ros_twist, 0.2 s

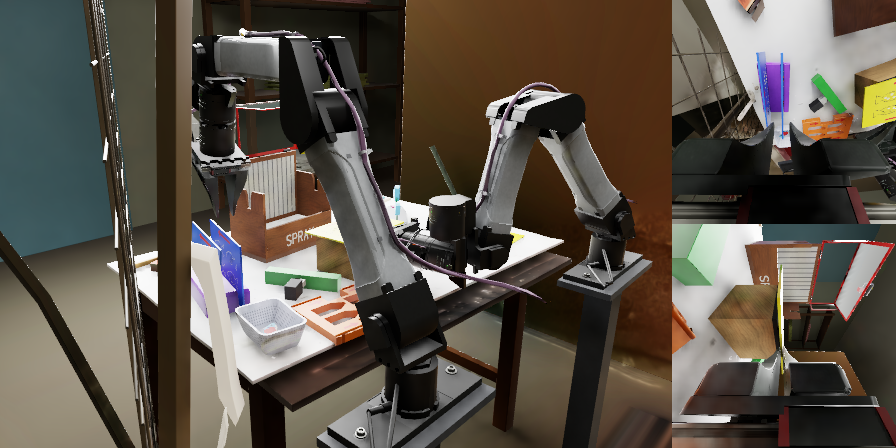R 304 21 89, 100 7 -2, 2 0 100, 3. L 427 278 169, 25 -8 -96, -29 -96 0, 24. Camera -345 777 427, 68 -67 -31, -71 -71 -1

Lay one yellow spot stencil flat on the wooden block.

right_twist: {linear: {x: 0.000, y: 0.000, z: 0.000}, angular: {x: 0.00, y: -0.02, z: 0.00}}
right_gripper: {position: 0.024}
left_twist: {linear: {x: 0.000, y: 0.000, z: 0.000}, angular: {x: 0.00, y: 0.00, z: 0.00}}
left_gripper: {position: 0.024}
